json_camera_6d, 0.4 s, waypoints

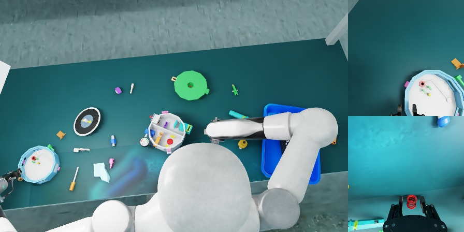R 187 84 1291, 4 11 99, -99 -9 5, 39. L -707 249 1169, -15 -15 98, 94 -33 10, 24. Camera 1260, -1 -36 -93
{"right": {"position": [0.187, 0.084, 1.291], "rotation": [-0.100, 0.990, -0.102, -0.994, -0.095, 0.055], "gripper": 0.039}, "left": {"position": [-0.707, 0.249, 1.169], "rotation": [-0.305, -0.933, -0.189, 0.940, -0.326, 0.096], "gripper": 0.024}}

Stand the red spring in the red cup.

{"right": {"position": [0.187, 0.086, 1.295], "rotation": [-0.094, 0.990, -0.109, -0.995, -0.089, 0.053], "gripper": 0.000}, "left": {"position": [-0.707, 0.249, 1.169], "rotation": [-0.304, -0.933, -0.190, 0.940, -0.326, 0.096], "gripper": 0.025}}
